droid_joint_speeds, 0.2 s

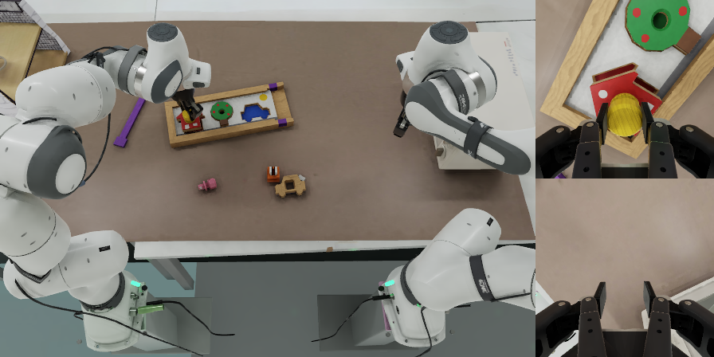R joints 46 -42 -32 -146 -24 108 -29, 357 -366 205, -1 0 -100, 86 -51 -1, 45. L joints 9 5 -39 -129 3 135 21, 493 216 72, 1 -1 -100, -73 -69 0, 36. Camera -241 -13 1200, 42 0 -91, -1 -100 0

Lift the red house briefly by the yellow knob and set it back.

[0.00, 0.00, 0.00, 0.00, 0.00, 0.00, 0.00, 0.48, -0.03, -0.01, 0.03, -0.01, -0.01, 0.00, 0.01, 1.00]
